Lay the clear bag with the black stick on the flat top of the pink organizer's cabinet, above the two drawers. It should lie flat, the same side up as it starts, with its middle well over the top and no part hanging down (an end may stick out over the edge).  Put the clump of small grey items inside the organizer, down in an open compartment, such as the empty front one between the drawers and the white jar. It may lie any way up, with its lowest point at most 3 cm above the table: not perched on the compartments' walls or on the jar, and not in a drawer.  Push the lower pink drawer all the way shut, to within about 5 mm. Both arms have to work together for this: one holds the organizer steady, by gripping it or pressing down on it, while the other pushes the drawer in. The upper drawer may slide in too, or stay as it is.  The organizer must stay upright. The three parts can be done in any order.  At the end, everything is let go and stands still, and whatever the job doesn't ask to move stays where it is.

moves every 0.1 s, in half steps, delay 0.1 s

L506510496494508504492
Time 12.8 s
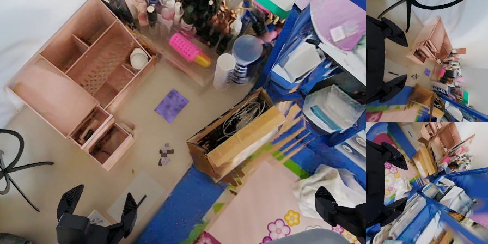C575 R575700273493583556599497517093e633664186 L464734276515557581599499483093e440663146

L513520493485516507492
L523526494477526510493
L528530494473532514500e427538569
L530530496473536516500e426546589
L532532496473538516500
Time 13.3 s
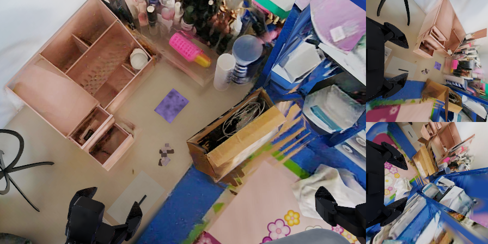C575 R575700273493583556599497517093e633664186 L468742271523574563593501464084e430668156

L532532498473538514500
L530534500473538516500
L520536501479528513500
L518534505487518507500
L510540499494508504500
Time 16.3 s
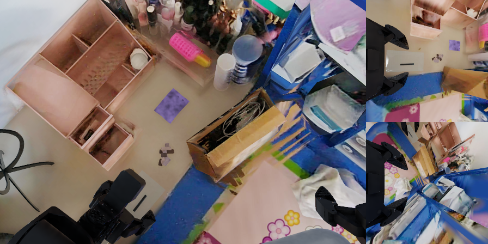C575 R575700273493583556599497517093e633664186 L477759270529589535577500436076e419680185

L498502498498500500460
L498502498498500500460
L498502498500500500460
L498502498
L498502498
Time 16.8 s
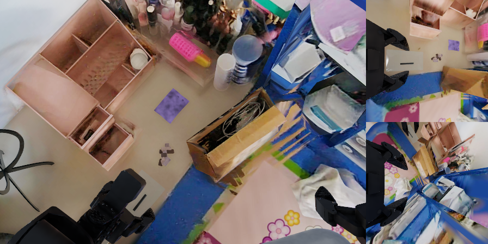C575 R575700273493583556599497517093e633664186 L477759270529589535577500436071e419680185

L498502498
L498502498
L498502498
L498502498
L498502498
L498502498
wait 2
L494476502498486502490
L492452505498474502490
L499414518502458496490
L494392522509448493490
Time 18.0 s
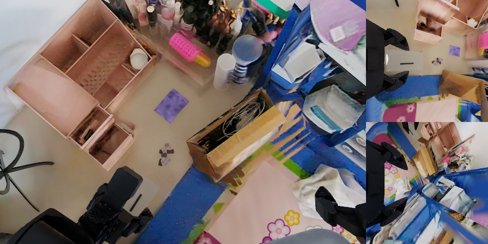C575 R575700273493583556599497517093e633664186 L474754270522591536585501447071e425683183

L503424520504466494490
L489428515496464502490e489518565
L472400526494448504490e472516580
L459368541496430502490e413484590
L441350546494412502490e310414631
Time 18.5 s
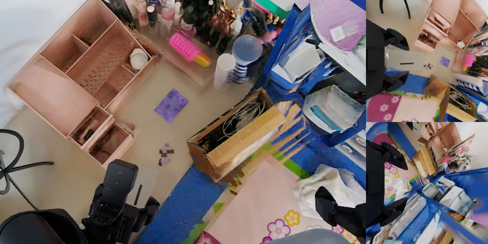C575 R575700273493583556599497517093e633664186 L477739274515588546595500470071e431686184

L413370546484402501490e263352678
L386410530472398504490e266294720
L359454536466394506490e314282724
L328484550465386510490e363284711
L294506572467378514490e409300686
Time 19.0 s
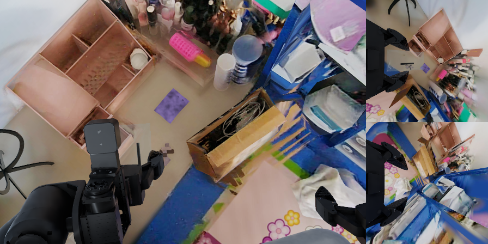C575 R575700273493583556599497517093e633664186 L477717290505585553599489509071e406670210

L279514593475376516490e449326659
L282510609483380517490e481360631
L305504617491390513490e506394613
L344496615497408510490e521428596
L393494603501432508490e533460576
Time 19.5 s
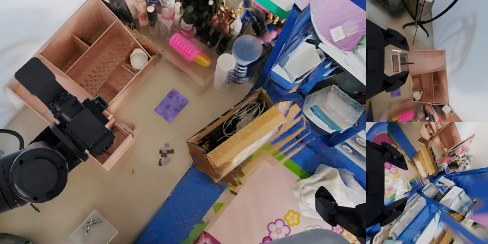C575 R575700273493583556599497517093e633664186 L444720309469591527565499576071e398646239

L447506566502468504490
L473516538500488502490
L480524523
L484528521
L493518510e501490508
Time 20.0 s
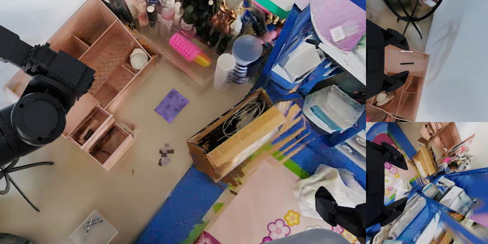C575 R575700273493583556599497517093e633664186 L430723323461590519544500590071e403642249

L502506502e502488506
L506500500
L508500501
L508500501
L508500501
L508500501
L504500498
